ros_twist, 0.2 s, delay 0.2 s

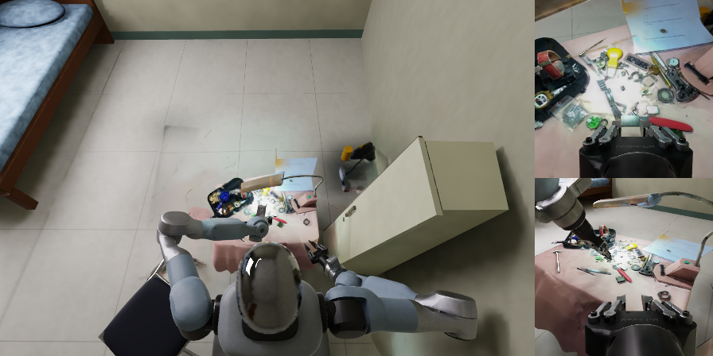R 341 -182 134, 74 42 -53, 52 -85 5, 26. L 522 15 47, 54 -11 -83, -21 -98 0, 29. Camera -83 -2 1435, 52 0 -85, -2 -100 -1

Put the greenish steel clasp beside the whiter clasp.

right_twist: {linear: {x: 0.000, y: 0.000, z: 0.000}, angular: {x: 0.00, y: 0.00, z: 0.00}}
right_gripper: {position: 0.026}
left_twist: {linear: {x: 0.057, y: -0.042, z: -0.028}, angular: {x: 0.00, y: 0.00, z: 0.10}}
left_gripper: {position: 0.000}
